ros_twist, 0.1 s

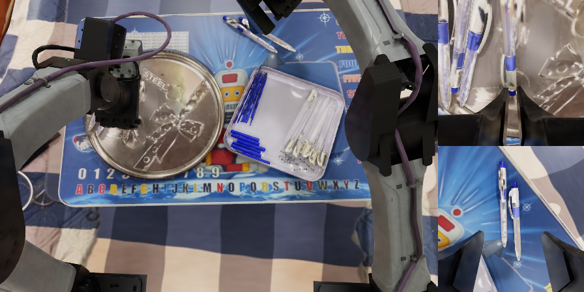R 532 -54 75, 31 44 -84, 80 -60 -1, 73. L 319 200 19, 28 -7 -96, -5 -100 5, 10. Camera 53 8 733, 30 3 -95, 4 -100 -2

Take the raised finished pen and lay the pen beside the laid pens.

right_twist: {linear: {x: -0.055, y: 0.038, z: 0.032}, angular: {x: 0.44, y: 0.36, z: -0.39}}
right_gripper: {position: 0.074}
left_twist: {linear: {x: 0.003, y: 0.000, z: 0.114}, angular: {x: 0.00, y: 0.00, z: 0.00}}
left_gripper: {position: 0.000}
